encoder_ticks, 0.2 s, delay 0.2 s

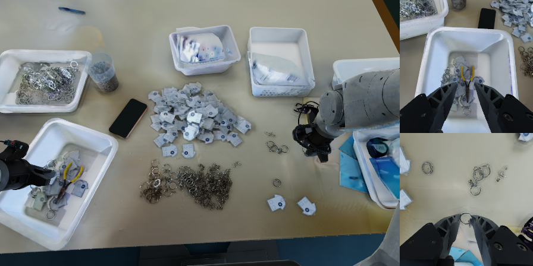R joints 33 -71 -97 -97 70 -6 24, 383 -336 49, 0 0 -100, 100 1 0, 25. L joints 111 52 -52 -114 -111 -3 -17, 320 425 124, 35 -13 -93, -33 -94 0, 33. Camera 95 17 799, 43 -2 -90, -5 -100 0
2426,1241,941,947,2845,1976,2324,25,3315,2643,1454,746,784,2018,1854,33

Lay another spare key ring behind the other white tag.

2449,1239,934,925,2842,1978,2321,16,3315,2643,1454,746,784,2018,1854,34
